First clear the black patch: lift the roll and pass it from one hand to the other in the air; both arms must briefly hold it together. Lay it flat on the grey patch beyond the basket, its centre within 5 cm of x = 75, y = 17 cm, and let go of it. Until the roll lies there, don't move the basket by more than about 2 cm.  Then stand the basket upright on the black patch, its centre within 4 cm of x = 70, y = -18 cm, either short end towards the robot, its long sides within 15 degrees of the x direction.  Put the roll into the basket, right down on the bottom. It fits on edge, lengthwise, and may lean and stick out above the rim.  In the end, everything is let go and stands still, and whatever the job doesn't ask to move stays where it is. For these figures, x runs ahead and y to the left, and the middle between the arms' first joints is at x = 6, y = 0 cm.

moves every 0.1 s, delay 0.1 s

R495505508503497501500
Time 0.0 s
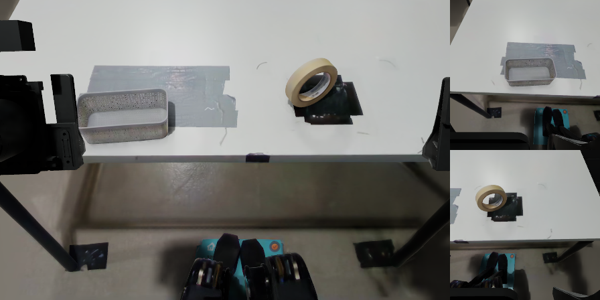C555 R570600320500568573600501498074 L442597321498565576600499503073

R489510517505495501500
R482517526508491502495
R477521533510489502495
R473520538513487503500
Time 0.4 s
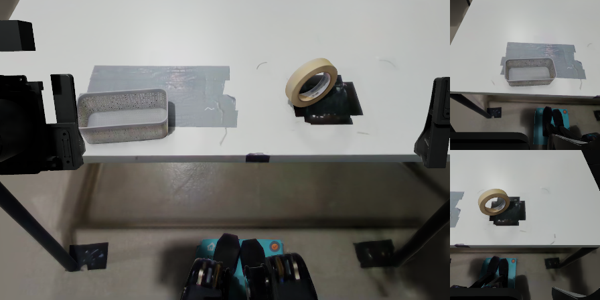C555 R567605325496565576600502503066 L442597321498565576600499503073

R480510530511490502500
R480506531513489502500
R478506533514488503500
R474516537514487503500
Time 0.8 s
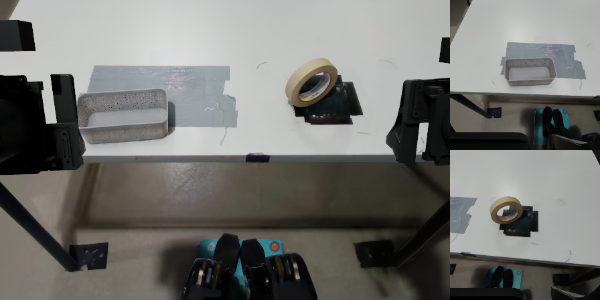C555 R562609335487555582599503513069 L442597321498565576600499503073

R478515527510489502500
R478514530510489502493
R477516534511488502493
R473524539512487502500
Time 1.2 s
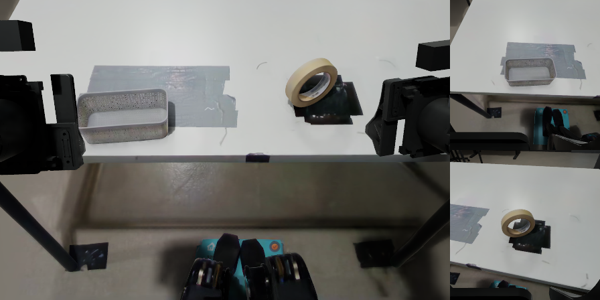C555 R556611343478545587597503523058 L442597321498565576600499503073

R478525529507489502500
R477525529507490502500
R477520531509490502500
R474523535511489502500
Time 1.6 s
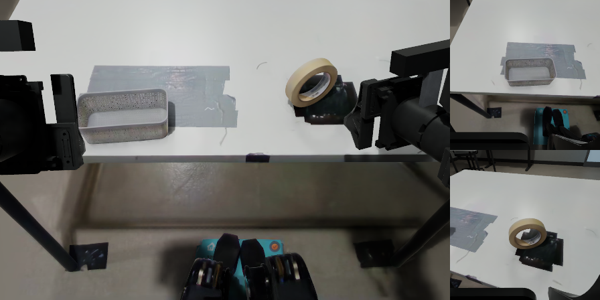C555 R551617352469537588595503532062 L442597321498565576600499503073

R479524527507490501500
R480528526505491501500
R480528527505492501500
R478529530506493501500
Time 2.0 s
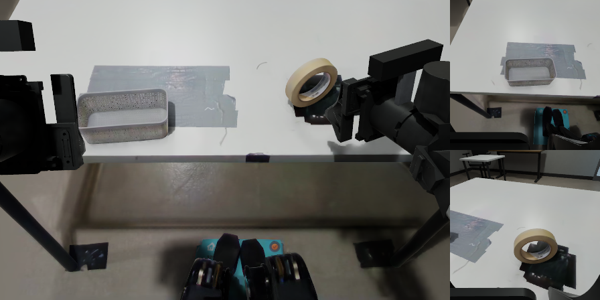C555 R546623361462530588592502539062 L442597321498565576600499503073

R480528524503494501500
R483526520502496500496
R487521517501497500495
R488517517
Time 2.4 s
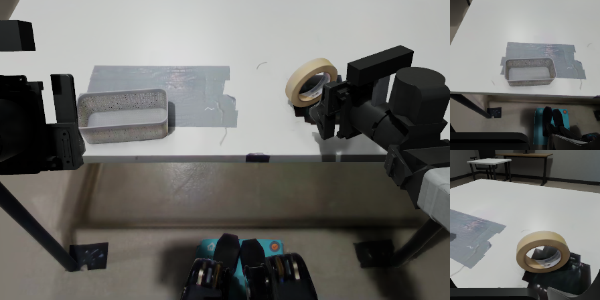C555 R541631368459528587590501543054 L442597321498565576600499503073

R490516516
R491514514
R492512511
R493511510
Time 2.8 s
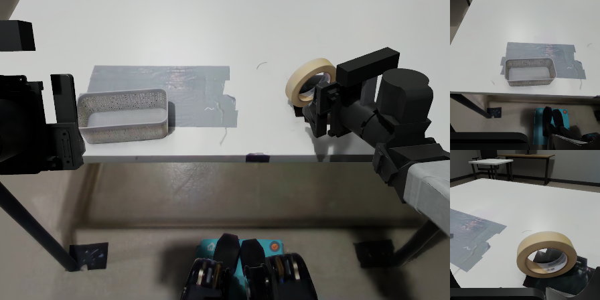C555 R539634372458527586590501544056 L442597321498565576600499503073

R494512510
R494513510
R494514509
R495513507
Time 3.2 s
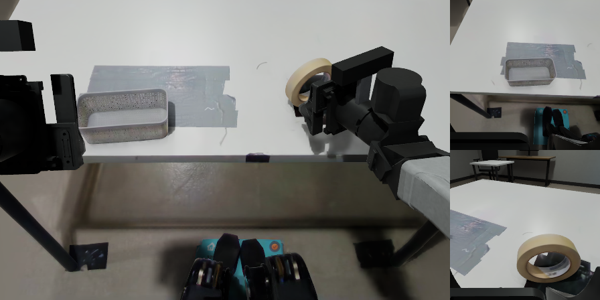C555 R538635374457526586590501544056 L442597321498565576600499503073

R496511505
R497509504
R497508503
R497509503
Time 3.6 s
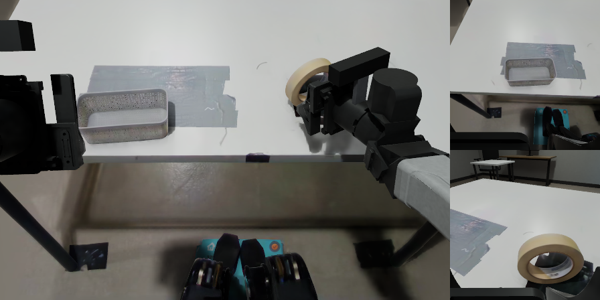C555 R537636375457526586590501544056 L442597321498565576600499503073

R498509502
R499508502
R499507502
R499507502
R499507502
R499507501
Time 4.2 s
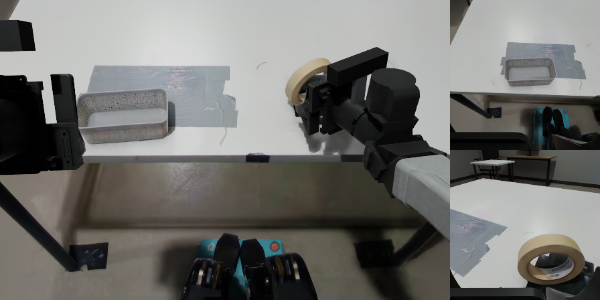C555 R537636375457526586590501545056 L442597321498565576600499503073

R499507501
R499505500
R499503500
R499503500
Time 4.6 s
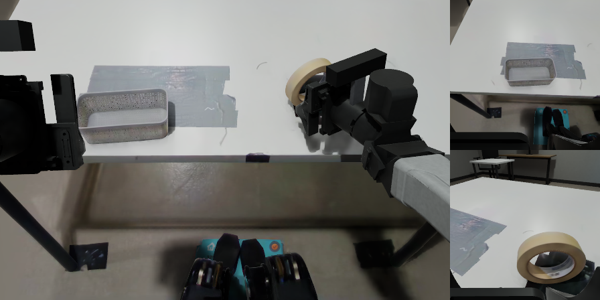C555 R537637375457527586590501544056 L442597321498565576600499503073

R499503500
R499503500
R499502500
R499502500
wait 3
R496504506
R493507513
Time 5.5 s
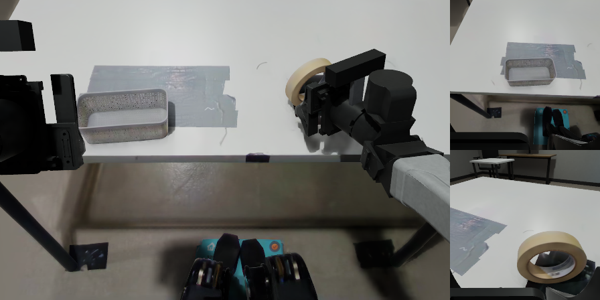C555 R537638376457527586590501544056 L442597321498565576600499503073

R490510518
R490510518
R492508516
R495504512
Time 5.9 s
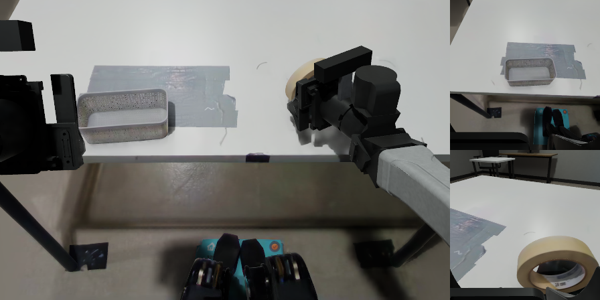C555 R533641382457527586589500545056 L442597321498565576600499503073

R497503510
R497503508
R497504507
R496506506
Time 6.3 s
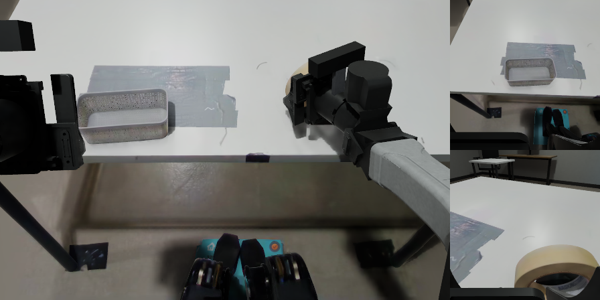C555 R532641386457526586589500545056 L442597321498565576600499503073

R496507506
R496507506
R498507504
R499507500
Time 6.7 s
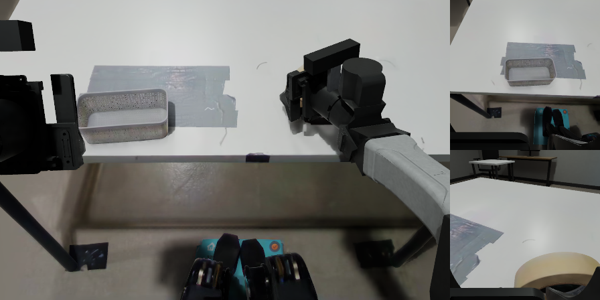C555 R531642388457525587589499545056 L442597321498565576600499503073

R500506498
R500506498
R500506498
R500506498
R500506497
R500507497497501500500
R500506497
R500506497
R500506497
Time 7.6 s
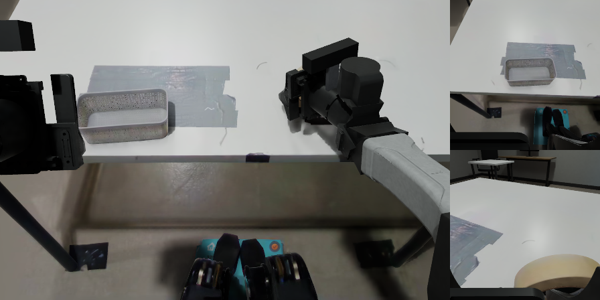C555 R530642388457525587590499544056 L442597321498565576600499503073

R501506497
R501506497
R501506498
R501505498
R501504498
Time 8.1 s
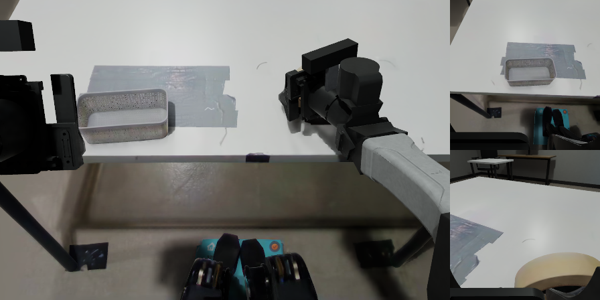C555 R530642388458527587590500544056 L442597321498565576600499503073

R501504499
R501503499
R501503499
R500503499
R501503499
R501503499
R501503499
R501503499
R501503499
R500503499
R500503499499500500460
R500503499499500500460
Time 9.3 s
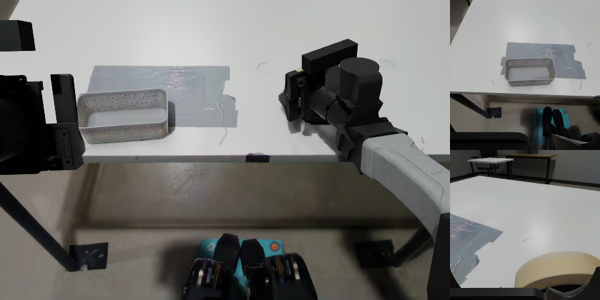C555 R530642388458527587590500544043 L442597321498565576600499503073

R501503499499500500460
R500502499500500500479
R501502499500500500482
R501502499500500500482
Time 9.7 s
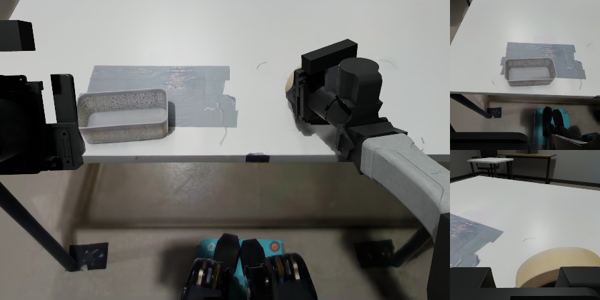C555 R530643388458527586590500544019 L442597321498565576600499503073

R501502499500500500482
R501502499
R501502499
R501502499 L505500503500501497500
R501502499 L510499506501502495500
R501493498 L522498514501503488500
R501483497 L532497521502505483500
R499469494501499499490 L538497525502506480500
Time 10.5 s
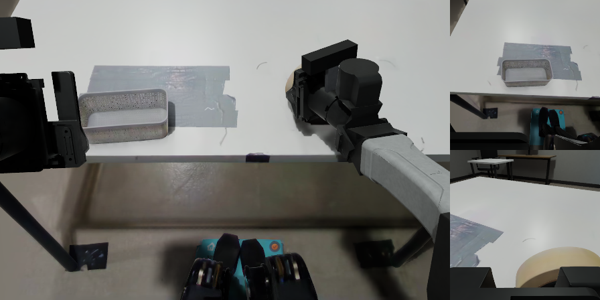C555 R530643388458526587590500544019 L445597324504564577600492502073

R496455491503498499490 L539498524502506480500
R494446489505498499490 L535497521502505482500
R486436485513495497490 L537494522503506481495
R477426484522492496490 L539493523504506479495
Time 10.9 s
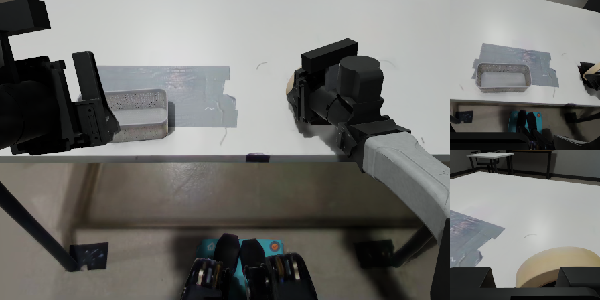C555 R530641385457531585589501545019 L455597330518562577597476497072

R480430488523493497490 L531494519503505484500
R486439493521494498490 L522496513502504488500
R485445493524494498490 L526498515501504486500
R479449488528491497490 L534498521502505482500
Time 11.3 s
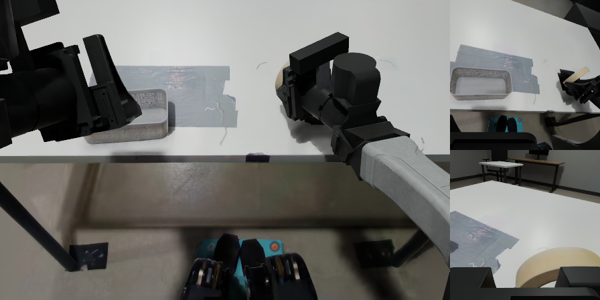C555 R523633381453523585586493550019 L462595334529556578593463493067

R474449483533489496490 L542499526502507479500
R467441482537487496490 L546501528501508477500
R464433482541486496490 L546502529500508476500
R475429488536490498490 L534502521500506482500
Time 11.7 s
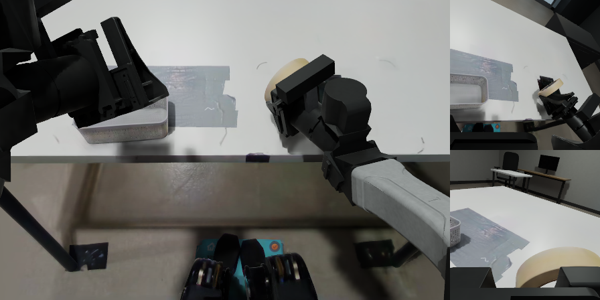C555 R516636375445513582580480557019 L473594341543546577583446486067

R478427488537491499490 L534501520501506481500
R478427486538490499490 L536499521501506480495
R474431480539489498490 L542498525502507477495
R478438483533491498490 L533501520501506483500
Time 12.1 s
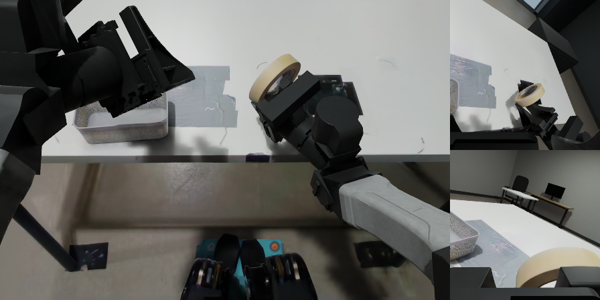C555 R509630373437497578574464558019 L482593347554536576571432481059

R477440482532491498490 L531502518500506483500
R480443484531492499490 L528500517500505484500
R483448484529492499490 L528499517501505484500
R487456487524494499490 L522503512500504489500
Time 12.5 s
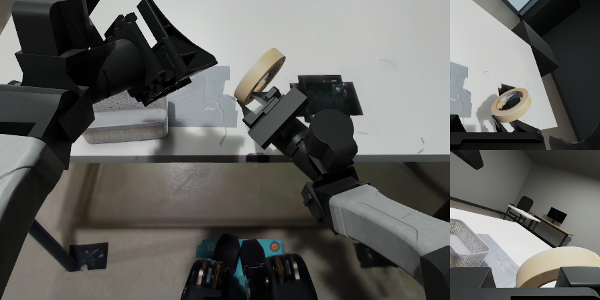C555 R503623369431485571568451555019 L490591352562525574559423477061

R488462488521494499490 L520505510499504490500
R489467489519495499490 L517505509499504491500
R489471489518495499490 L517506509499504492500
R489474490517496499490 L516509509498504493500
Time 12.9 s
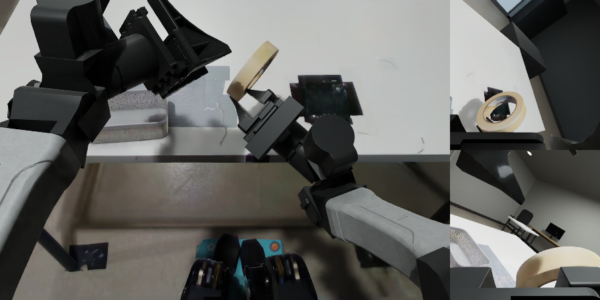C555 R500619366428478565564444552019 L494590355566518573552419474061

R489476491516496500490 L515511508497503494500
R490478492515496500490 L514511507497503494500
R491479492514497500490 L513510506497503494500
R492479492514497499490 L513511506498503494500
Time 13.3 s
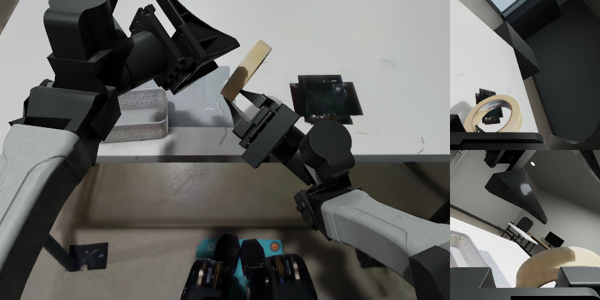C555 R498618365425474561562440550019 L497589357568514572547416473061

R493478493512497500490 L510512505497503496500
R495479494511498500490 L508514504497502497500
R496481495509498501490 L507513503497502499500
R497481496509499501490 L506513502497502499500
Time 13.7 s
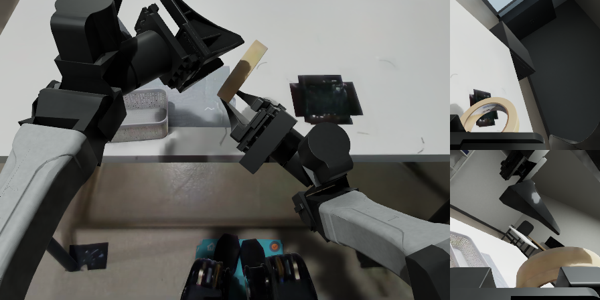C555 R496617364424473559561438550019 L498589358569512572544415472061

R497482496509499501490 L506513502497502500500
R497482496508499501490 L505513502497502500500
R497483496508499501490 L505513502496502500500
R497483496508499501490 L505513501497502500500
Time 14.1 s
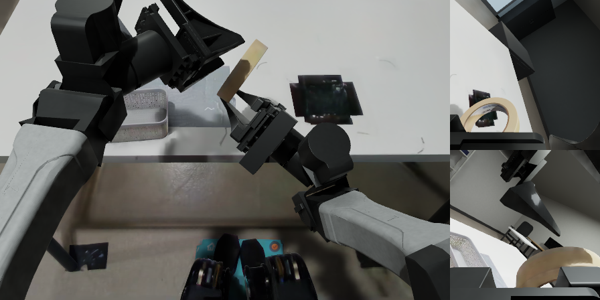C555 R496616364424473559561437549019 L499589358569512572544415472061

R497483496508499501490 L505513501497502500500
R497483496508499501490 L505513501497501500500
R497483496508499501490 L505512501497501500500
R497483496508499501490 L505513501497501500500
R497485497507499500490 L505513502497501500500
R498488498505499500490 L504513502497501500500
R500491500503500500490 L504513502497501500500
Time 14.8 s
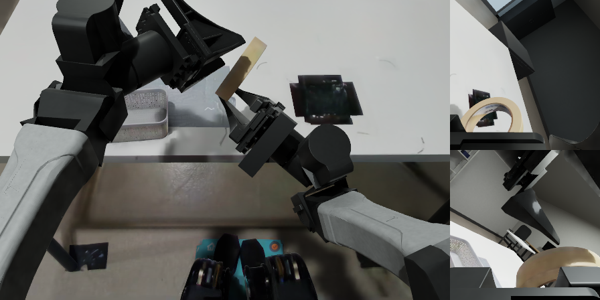C555 R496614363423470557560435547019 L499589358569512572544415472061

R500492500 L504513502497501500500
R500492501 L504513502497501500500
R500492501 L504513502497501500500
R500492501 L504512502497501500500
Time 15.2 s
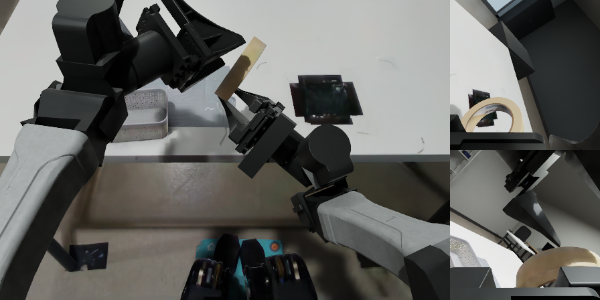C555 R496614363423470557560435546019 L499590358569512571544415472061

R500492501 L503511501497501500500
R500492501 L502506501
R500492501 L501502499
R500493501
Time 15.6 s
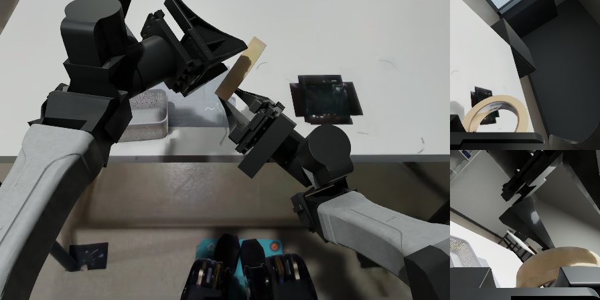C555 R496614363423470557560435546019 L500592358569513571544414473061

R500493501
R500495500
R501496500
R501497500
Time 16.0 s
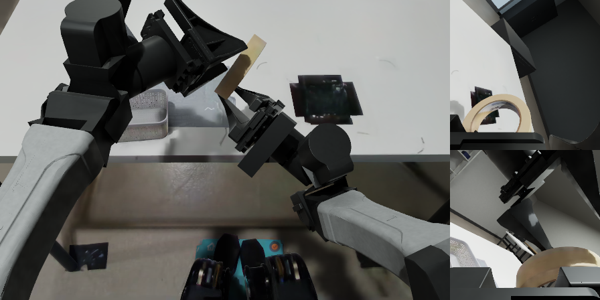C555 R496613363423469556560435546019 L500592358569513571544414473061

R500497500 L504502504498502498500
R500497500 L507503510496503497500
R501497500 L512504516496503496500
R501497500 L513500518496503496500
R500497500 L513496514497503496500
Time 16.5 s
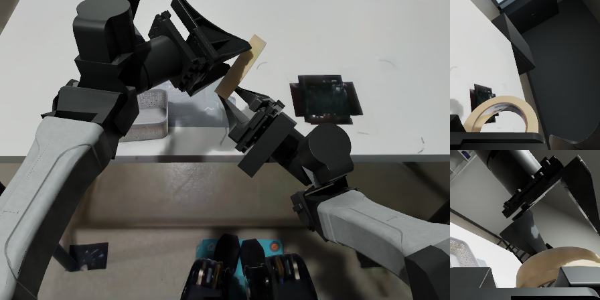C555 R496613363423469557560435546019 L503596363571515568541412477061

R500496500 L510491509498503496500
R501496500 L509492506499502497500
R500496500 L507493505
R500497500 L507495505
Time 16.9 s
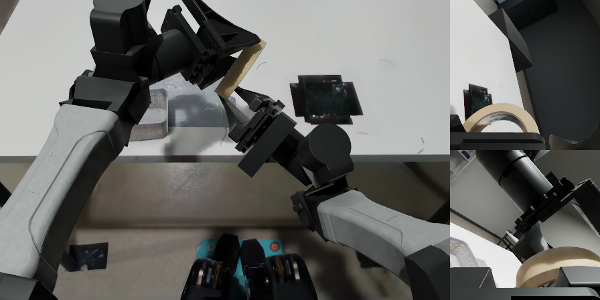C555 R496613363423469557560435546019 L506596366574513566537410477061

R500496500 L507495506
R500497500 L506496506
R500496500 L505496507
R500497500 L503496505
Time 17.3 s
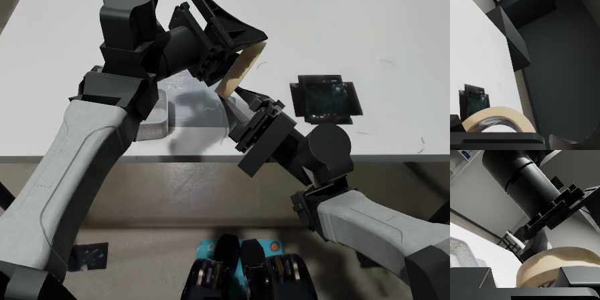C555 R496613363423469557560435546019 L509596367575513565536410476061

R500497500 L500496504
R500496500 L499496503
R500496500 L499496503
R500496500 L499496503
R500496500 L499496502
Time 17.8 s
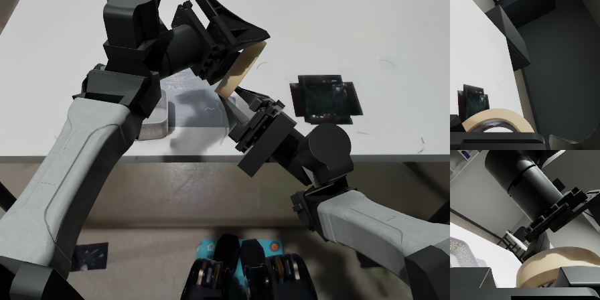C555 R496613363424469557560435546019 L509595368575513565536410476061

R500497500 L499496502
R500497500 L499496502
R500497500 L499497502
R500497500 L499497502
R500497500 L499497502
R500497500 L499497502
R500497500 L499497502
R500498500 L499498502
L499498502
L499499502
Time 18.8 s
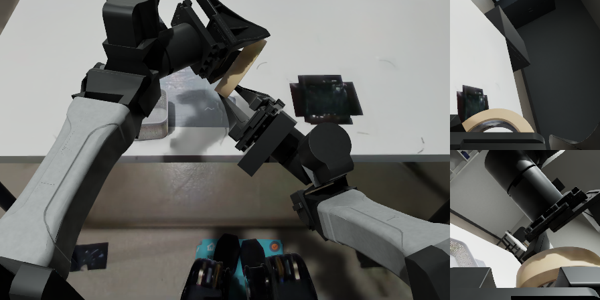C555 R496613363424469556560434545019 L509595368575512565536410476061

L499499502
L499500502
L499500502
L499500502
L499500502
L499500502
hold
L500499501500499501460
L500499501500499500460
L500499501500500500460
